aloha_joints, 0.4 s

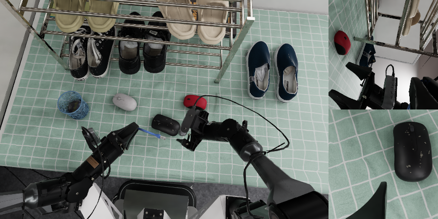R joints 24 91 -42 53 34 -90, 253 -84 85, 17 55 -82, 95 -31 -2, 84. L joints -70 58 -15 -52 -46 -60, 211 78 227, 79 -59 -16, 19 0 98, 6. Camera 75 -18 869, 30 2 -95, 10 -100 1
[-1.226, 1.021, -0.262, -0.907, -0.801, -1.045, 0.06, 0.419, 1.589, -0.734, 0.929, 0.595, -1.576, 0.84]

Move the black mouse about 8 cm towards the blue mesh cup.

[-1.226, 1.021, -0.262, -0.907, -0.801, -1.045, 0.00, 0.457, 1.645, -0.725, 1.034, 0.522, -1.659, 0.85]
